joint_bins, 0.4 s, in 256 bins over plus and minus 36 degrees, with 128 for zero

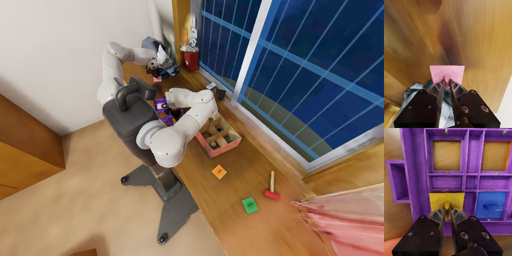R joints 0 -99 -28 -81 19 27 58, 308 135 34, 0 0 -100, 53 85 0, 8. L joints -29 -33 69 -64 8 -22 -41, 473 591 122, 20 32 -93, -85 53 0, 7. Camera -110 -435 913, 41 40 -82, 70 -71 0

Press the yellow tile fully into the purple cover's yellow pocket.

127 128 127 128 128 128 127 0 128 128 128 128 128 128 128 0
